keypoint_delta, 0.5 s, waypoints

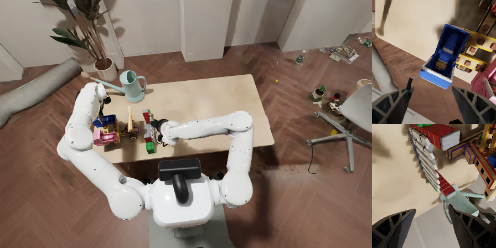R -171 1071 576, -35 72 60, -88 -48 5, 46. L -543 1054 634, -34 93 13, 46 29 -84, 54. Camera 1304, -2 89 46, 100 2 0

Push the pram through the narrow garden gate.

R695523515523523465521521499 L539489450552499592507487529
